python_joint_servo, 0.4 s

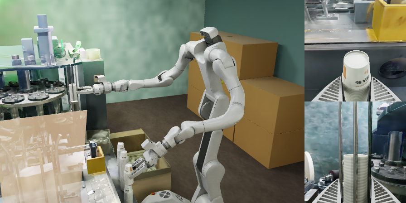R joints -56 -30 -7 -77 27 1 5, 670 -364 495, 100 7 -1, 7 -100 7, 53. L joints 81 40 13 -100 -46 23 18, 461 327 212, 81 0 -58, 1 -100 0, 49. Base. Camera 756 1666 1132, -28 -90 -34, -95 30 0
right.servo_j([-0.977, -0.527, -0.119, -1.344, 0.470, 0.010, 0.083])
right.gripper.move(0.053)
left.servo_j([1.415, 0.692, 0.220, -1.747, -0.802, 0.409, 0.312])
left.gripper.move(0.049)
base.move(0.000, 0.000, 0.000)

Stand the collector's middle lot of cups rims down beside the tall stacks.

right.servo_j([-0.952, -0.518, -0.128, -1.313, 0.464, 0.016, 0.089])
left.servo_j([1.402, 0.680, 0.236, -1.718, -0.788, 0.393, 0.305])
left.gripper.move(0.047)
